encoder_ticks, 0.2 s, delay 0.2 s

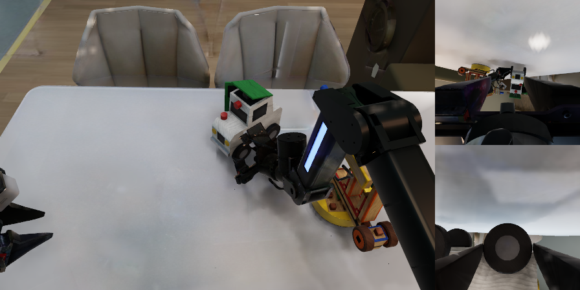R joints 9 158 73 57 -17 -13, 523 -105 33, 75 44 -49, -51 86 -1, 62. L joints 34 119 57 -42 52 101, 296 305 176, 32 -73 -60, 86 49 -13, 52. Camera 5 27 702, 64 -7 -76, -11 -99 0
2151,3849,2884,2694,1850,1903,62,2435,3402,2695,1564,2636,3195,52

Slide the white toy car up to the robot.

2130,3833,2896,2573,1636,1735,22,2435,3402,2695,1564,2636,3195,52
